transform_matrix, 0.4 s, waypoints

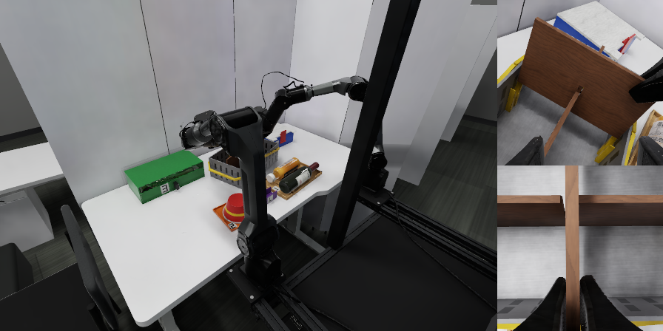R 395 -61 172, 43 12 -89, 28 -96 1, 6. L 393 114 235, 38 -82 -42, -74 -54 39, 49. Camera -306 599 662, 64 -55 -54, -65 -76 0
right matrix: 0.859 0.278 0.431 0.395 0.252 -0.961 0.117 -0.061 0.446 0.008 -0.895 0.172; gripper: 0.006
left matrix: 0.547 -0.744 0.384 0.393 -0.164 -0.545 -0.823 0.114 0.821 0.387 -0.420 0.235; gripper: 0.049

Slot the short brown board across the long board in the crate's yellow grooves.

right matrix: 0.862 0.278 0.424 0.395 0.250 -0.961 0.121 -0.056 0.440 0.002 -0.898 0.168; gripper: 0.000
left matrix: 0.548 -0.744 0.384 0.393 -0.162 -0.544 -0.823 0.114 0.821 0.388 -0.419 0.235; gripper: 0.050
